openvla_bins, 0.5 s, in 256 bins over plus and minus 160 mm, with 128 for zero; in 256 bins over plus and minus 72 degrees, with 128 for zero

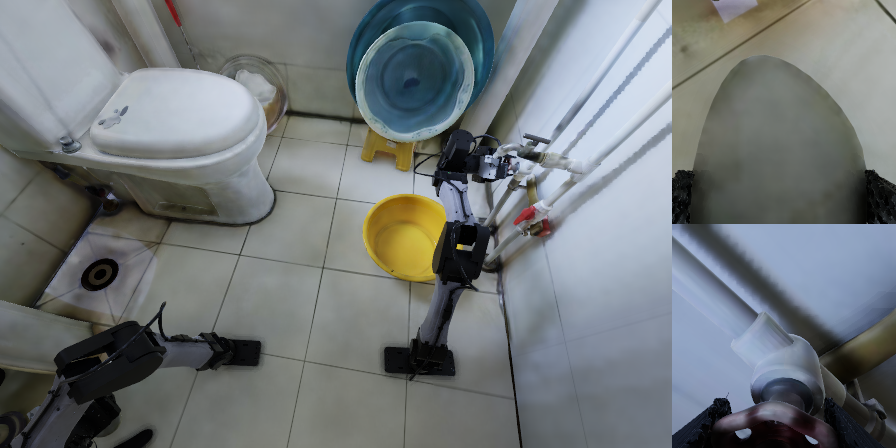R 497 -166 866, 100 6 -2, -5 96 26, 47. L -595 456 745, -38 2 93, 74 -60 31, 81. Camera 972, 1 -52 -86

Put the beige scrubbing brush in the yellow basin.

128 128 128 212 132 127 98 128 128 128 128 128 128 185
